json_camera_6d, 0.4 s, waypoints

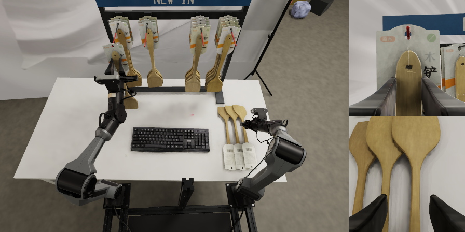R 414 45 1063, -17 -2 99, 98 7 17, 44. L -230 -215 752, -4 -98 19, 100 -4 4, 27. Camera 1016, 0 -51 -86
{"right": {"position": [0.414, 0.045, 1.063], "rotation": [0.071, -0.997, -0.011, 0.983, 0.069, 0.170], "gripper": 0.044}, "left": {"position": [-0.230, -0.215, 0.752], "rotation": [0.028, -0.195, -0.980, 0.999, -0.038, 0.036], "gripper": 0.027}}

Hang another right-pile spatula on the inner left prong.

{"right": {"position": [0.412, 0.052, 1.097], "rotation": [0.077, -0.997, -0.029, 0.980, 0.070, 0.187], "gripper": 0.043}, "left": {"position": [-0.229, -0.218, 0.756], "rotation": [0.029, -0.197, -0.980, 0.999, -0.038, 0.037], "gripper": 0.000}}
